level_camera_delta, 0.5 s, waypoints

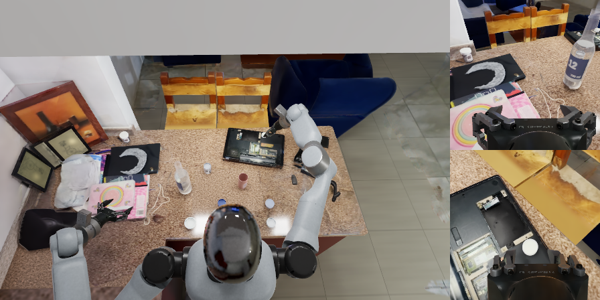R 252 1201 908, -34 89 30, 65 -1 76, 57. L -454 1099 435, 29 60 75, 94 -1 -35, 102. Camera 1272, 0 84 55, 100 0 0

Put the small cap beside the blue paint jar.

R489525505500500500501
